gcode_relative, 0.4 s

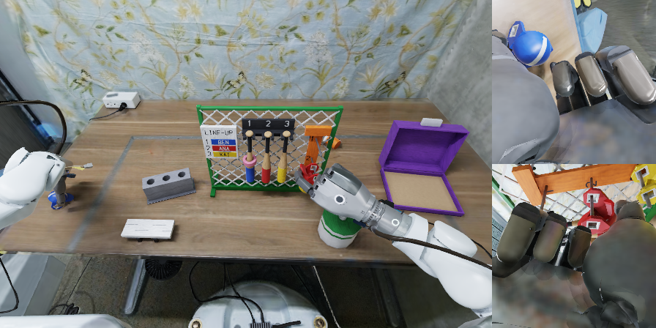R 430 -129 153, 93 14 -33, -13 -73 -67, 42, tips -56 -135 236, -56 -191 238, -22 -139 139, -2 -145 134, 13 -153 126. L 467 603 40, -32 52 -79, 85 52 1, 65, tips -60 134 219, -62 214 220, -21 151 135, -3 156 125, 14 163 110. Camera 24 20 630, 69 2 -73, 1 -100 -2

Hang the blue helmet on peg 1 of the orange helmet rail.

T1 G91 G1 X11.4 Y-0.7 Z-1.7 A0.0 B0.0 C0.0 S0.0
T2 G91 G1 X-2.1 Y4.0 Z-5.5 A0.0 B0.0 C0.0 S66.6
